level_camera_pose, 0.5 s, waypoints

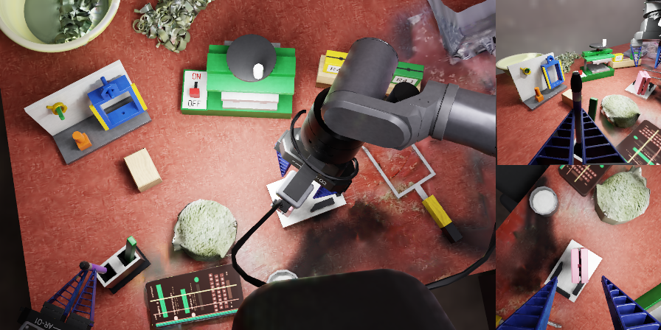R 87 1003 205, -22 93 -30, -81 0 59, 62. L -242 955 56, 36 12 92, 93 0 -37, 11. Camera 1120, 0 97 23, 100 0 0
R522751301478593470419500559062 L439739264536512592593500463011

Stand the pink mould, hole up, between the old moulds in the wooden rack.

R519759299479593470418500558058 L439746264537511592593500463000
